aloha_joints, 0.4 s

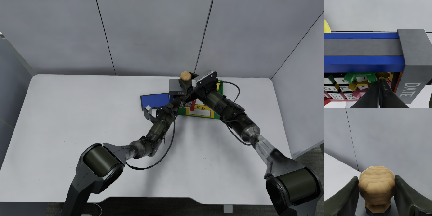R joints 20 106 -72 -56 -21 47, 494 -59 268, 76 59 -26, 62 -79 1, 38. L joints -40 127 -65 -12 -60 -83, 462 -38 169, 87 -50 2, -2 2 100, 0. Camera 17 27 952, 46 0 -89, 3 -100 2
[-0.698, 2.210, -1.140, -0.215, -1.053, -1.449, 0.00, 0.357, 1.856, -1.263, -0.970, -0.371, 0.822, 0.38]

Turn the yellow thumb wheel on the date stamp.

[-0.702, 2.256, -1.144, -0.214, -1.085, -1.455, 0.00, 0.355, 1.856, -1.261, -0.972, -0.371, 0.827, 0.00]
